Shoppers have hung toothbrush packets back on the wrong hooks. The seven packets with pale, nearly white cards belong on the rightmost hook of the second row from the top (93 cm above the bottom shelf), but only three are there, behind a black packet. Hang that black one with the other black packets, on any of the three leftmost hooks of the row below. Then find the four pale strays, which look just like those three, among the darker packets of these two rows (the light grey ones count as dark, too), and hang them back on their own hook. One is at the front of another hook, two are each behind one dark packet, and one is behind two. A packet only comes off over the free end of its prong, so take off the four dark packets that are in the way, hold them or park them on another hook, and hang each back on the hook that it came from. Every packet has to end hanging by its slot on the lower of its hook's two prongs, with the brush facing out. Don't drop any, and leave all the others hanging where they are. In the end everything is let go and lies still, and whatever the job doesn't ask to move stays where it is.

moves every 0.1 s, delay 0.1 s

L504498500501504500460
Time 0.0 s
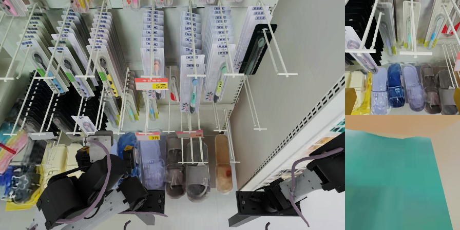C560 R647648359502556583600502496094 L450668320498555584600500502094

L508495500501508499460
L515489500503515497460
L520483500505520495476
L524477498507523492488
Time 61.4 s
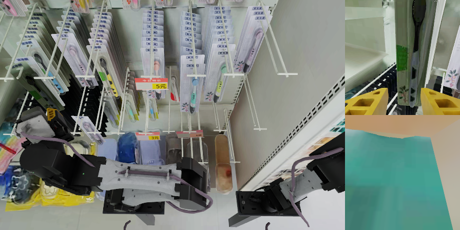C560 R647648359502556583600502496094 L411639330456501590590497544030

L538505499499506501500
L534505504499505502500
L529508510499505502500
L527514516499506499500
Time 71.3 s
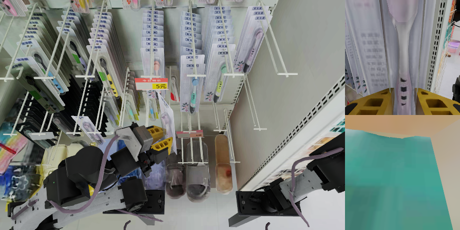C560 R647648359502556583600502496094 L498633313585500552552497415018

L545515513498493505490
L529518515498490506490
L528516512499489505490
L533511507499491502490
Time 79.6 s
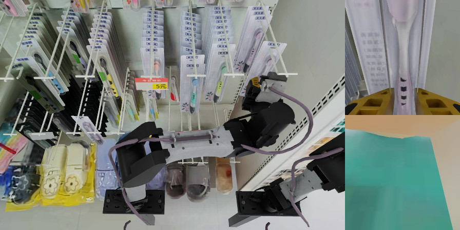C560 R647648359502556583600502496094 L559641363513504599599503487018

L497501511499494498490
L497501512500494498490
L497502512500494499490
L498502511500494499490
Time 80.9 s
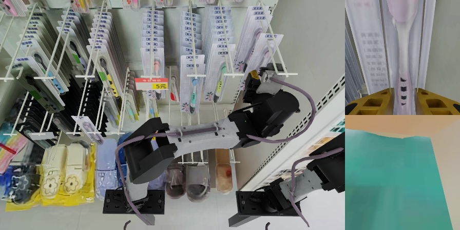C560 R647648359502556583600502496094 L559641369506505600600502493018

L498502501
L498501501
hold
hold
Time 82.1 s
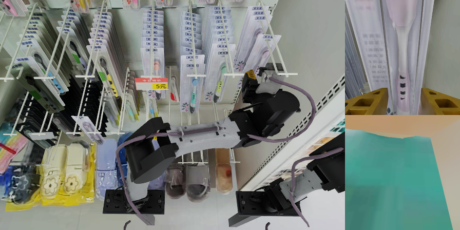C560 R647648359502556583600502496094 L558641369504505600600502495030

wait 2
L500500490501502501500
L501500480501505501500
L500501466502508502500
L499499454502511502500
L497492455502511501500
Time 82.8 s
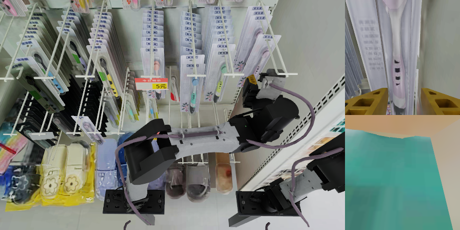C560 R647648359502556583600502496094 L560644360512504599599504488030

L494489456503512500500
L494492455503513500500
L495496455503514501500
L498496453502516501500
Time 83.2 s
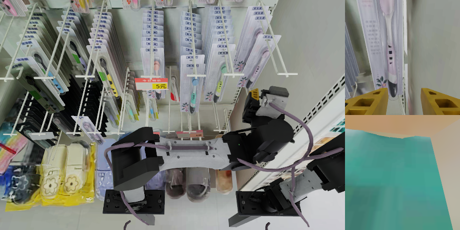C560 R647648359502556583600502496094 L560642346524502597597502475030

L498496453502518500500
L499496457502517499500
L490494460502519499500
L481493461501521501500
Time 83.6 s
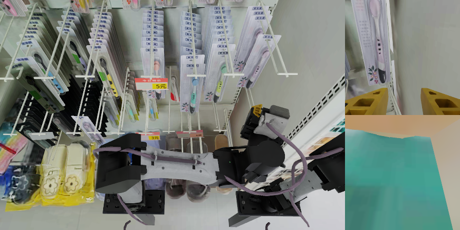C560 R647648359502556583600502496094 L558642334540501592592502460030

L480491468501519500500
L475489471500519499500
L472495473500519502500
L468497472500520502500
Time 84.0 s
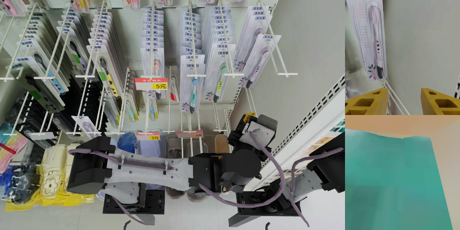C560 R647648359502556583600502496094 L549638326554502584584502446030

L466493474500521500500
L464495476500521500500
L464497477500521500500
L477500480500516500500
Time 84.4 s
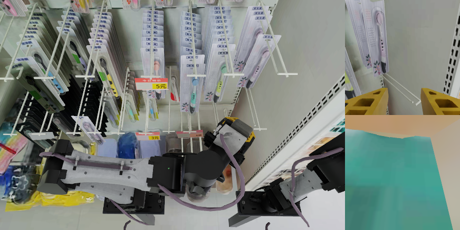C560 R647648359502556583600502496094 L536635321566502575575502434030

L478502482500516500500
L475506483500517502500
L465504483500518501500
L475499486500515498500
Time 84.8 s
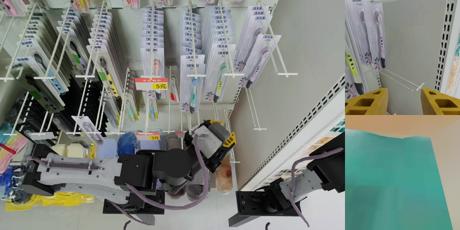C560 R647648359502556583600502496094 L526633317576503565565502424030

L476502489500512499500
L473507492501510502500
L465504494501510501500
L474499495501508498500
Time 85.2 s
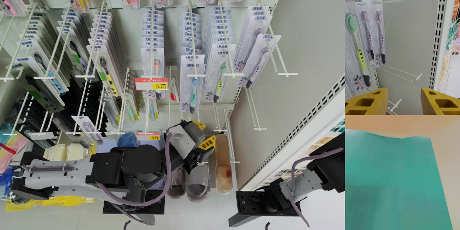C560 R647648359502556583600502496094 L514634317581505559559502419030

L473495495501506497500
L470497495501504499500
L460494498502501497500
L469490498502501495500
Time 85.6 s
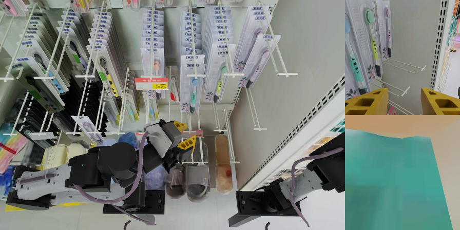C560 R647648359502556583600502496094 L502633317581503558558501419030

L469493498502499496500
L466497497502498499500
L459496495502497498500
L460493493502493496500
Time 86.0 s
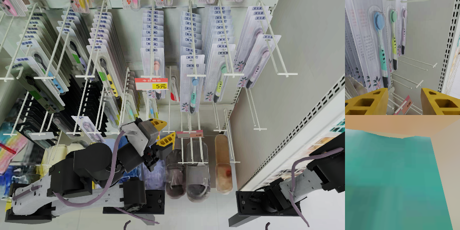C560 R647648359502556583600502496094 L489633318575503566566500425030

L462495495503489497500
L466498497503484498500
L472498496503485499500
L476498497502483499500
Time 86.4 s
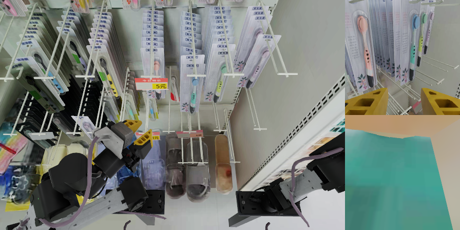C560 R647648359502556583600502496094 L477632319559502581581499441030

L479499497502483500500
L481499496502483500500
L482500495502483500500
L483499495502483500500
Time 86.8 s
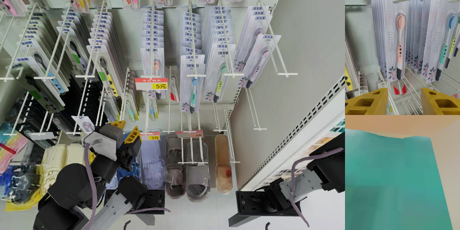C560 R647648359502556583600502496094 L469632320535502594594499465030

L484500495502483500500
L485500495502483500500
L486500495502482501500
L487500494502482501500
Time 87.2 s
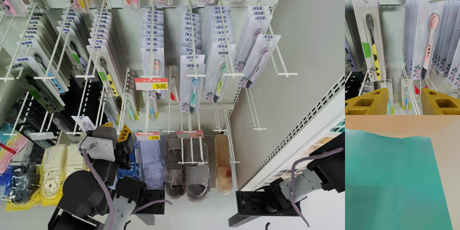C560 R647648359502556583600502496094 L462632320508503600600499492030

L488501494502483501500
L489501493502483501500
L489502494501483501500
L489503495501483502500
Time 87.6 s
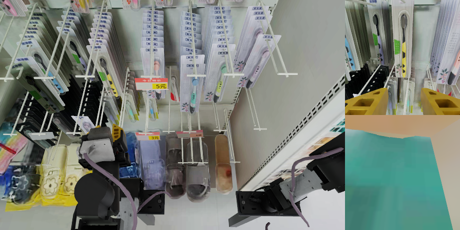C560 R647648359502556583600502496094 L454632319477503597597499523030

L490503496501483502500
L489504497500483502500
L489506499500483502500
L488508504500484502500
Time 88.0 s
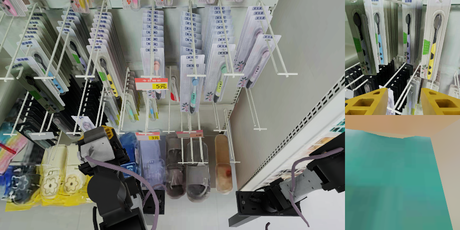C560 R647648359502556583600502496094 L448632317450502587587498550030

L487510509500485502500
L481512517499490502500
L477512524499495502500
L476514527498499501500
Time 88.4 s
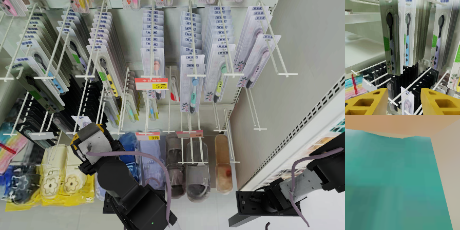C560 R647648359502556583600502496094 L438633319432499573573499568030

L475517533497508499500
L480516540497519499500
L485516542497524499500
L477517531497521498500
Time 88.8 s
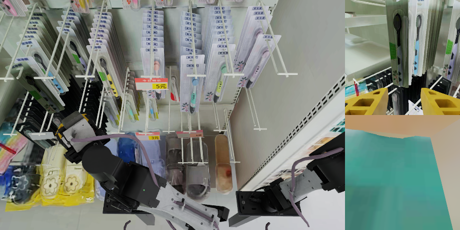C560 R647648359502556583600502496094 L430634327437499578578500563030

L470517521498519499500
L481516515498518499500
L487518512498519498500
L484513507499517500500
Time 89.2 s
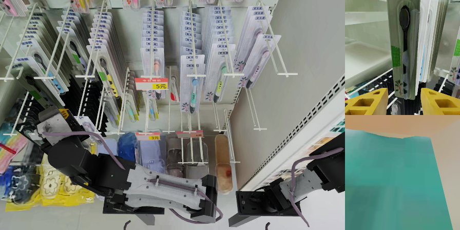C560 R647648359502556583600502496094 L418636331445500584584500555030

L477513503499514500500
L480518511499514497500
L486515518499513498500
L497511526499514500500
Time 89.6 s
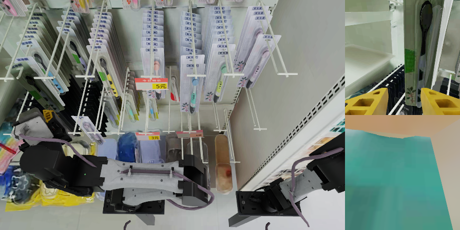C560 R647648359502556583600502496094 L406638333455501589589498545030

L505508528499514500500
L509504525500513501500
L508499520500510503500
L506499517500508503500
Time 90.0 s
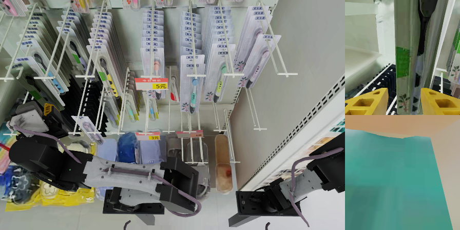C560 R647648359502556583600502496094 L406641340465502594594496535030

L505498514500507503500
L505495510500505504500
L505494509501505504500
L505493510501505505500
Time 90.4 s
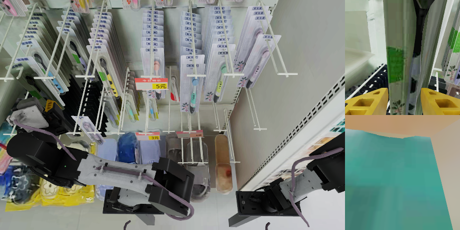C560 R647648359502556583600502496094 L406642343470503595595495530030

L505494511500506504500
L505495511500506503500
L506494509501505504500
L506494506501504504500
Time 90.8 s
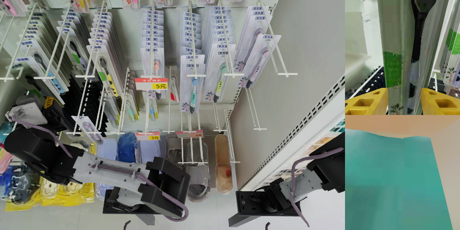C560 R647648359502556583600502496094 L406641346473502596596496527030

L506495504501503504500
L506496503500502503500
L507496503500502503500
L507495503500503503500
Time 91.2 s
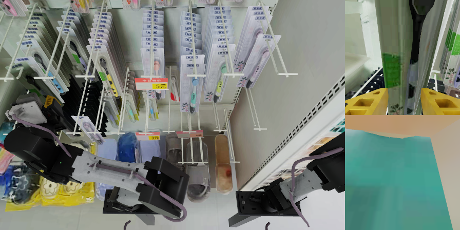C560 R647648359502556583600502496094 L406641346474502597597496526030

L506495502500502503500
L504496501500501503500
L504498500
L503498500
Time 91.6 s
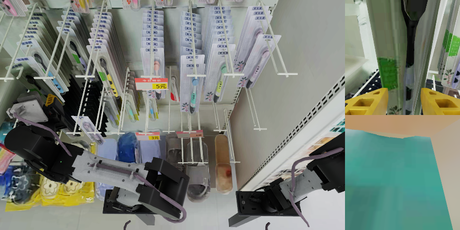C560 R647648359502556583600502496094 L407640347475501597597498525030

hold
hold
hold
hold
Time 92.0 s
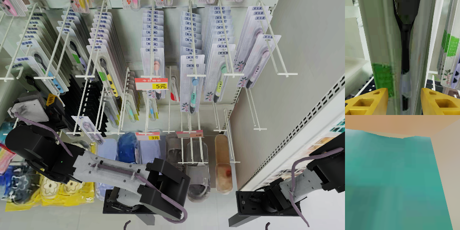C560 R647648359502556583600502496094 L407640347475501597597499525030

hold
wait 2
L500500500500500500469
L500501500500500500469
L500500500500500500483
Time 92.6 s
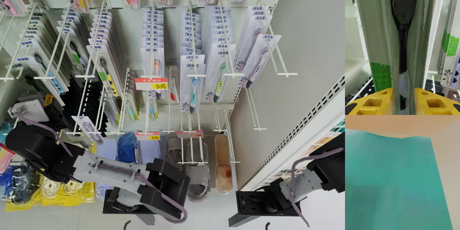C560 R647648359502556583600502496094 L407640347475501597597499525018

L500500500500500500483
L500500500500500500483
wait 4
L505499497500501500490
L509497495500502500490
L510497486500501500490
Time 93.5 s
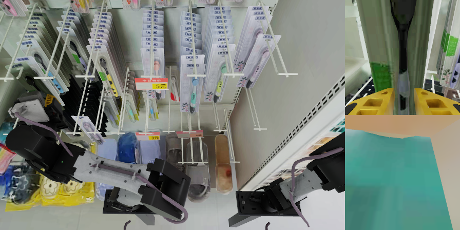C560 R647648359502556583600502496094 L409640346476502597597499524018

L507498479501498500490
L503500473501493501490
L502505471500491499490
L509506475500491499490
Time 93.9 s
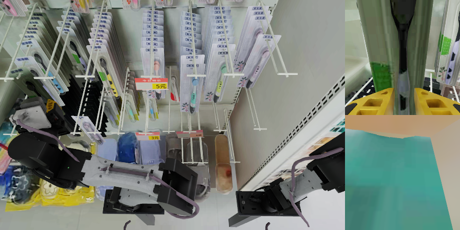C560 R647648359502556583600502496094 L410638339470501595595500530018

L517508481501493498490
L515511479501494498490
L507512474501492497490
L508513472501489496490
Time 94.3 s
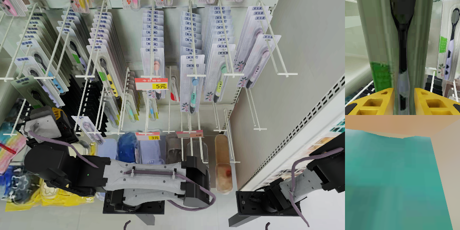C560 R647648359502556583600502496094 L416636331460498592591506540018

L514516472502487495490
L522516484502489495490
L529514496502492495490
L523512505501497496490
